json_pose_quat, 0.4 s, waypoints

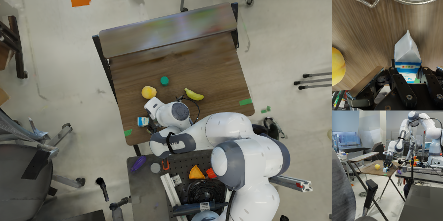R 478 214 23, 4 42 -91, -100 9 0, 37. Camera 283 130 1367, 18 -1 -98, -10 -100 -1
{"arm": {"position": [0.478, 0.214, 0.023], "rotation": [0.159, -0.660, 0.720, 0.144], "gripper": 0.037}}

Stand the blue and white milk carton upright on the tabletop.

{"arm": {"position": [0.477, 0.204, 0.083], "rotation": [0.094, -0.656, 0.744, 0.086], "gripper": 0.000}}
